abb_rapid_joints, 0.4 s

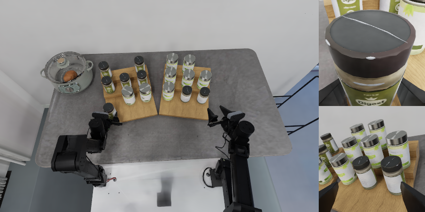R joints -18 35 15 10 -38 11, 278 -280 189, 92 34 -18, 28 -91 -30, 77. L joints -1 89 13 54 9 4, 351 263 52, 89 -17 -41, -19 -98 0, 57. Camera -97 15 976, 46 -3 -89, -6 -100 0
T_ROB_R: MoveAbsJ [-18.1,34.7,14.6,10.3,-38.5,10.9], vmax, fine, tool0;
T_ROB_R: g_MoveTo 77.0;
T_ROB_L: MoveAbsJ [-1.2,88.8,13.0,53.9,8.7,4.2], vmax, fine, tool0;
T_ROB_L: g_MoveTo 57.2;

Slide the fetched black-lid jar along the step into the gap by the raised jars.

T_ROB_R: MoveAbsJ [-22.4,73.9,46.1,-17.8,-59.3,-36.6], vmax, fine, tool0;
T_ROB_R: g_MoveTo 76.5;
T_ROB_L: MoveAbsJ [-12.6,98.0,23.9,50.6,-18.1,-8.4], vmax, fine, tool0;
T_ROB_L: g_MoveTo 15.4;
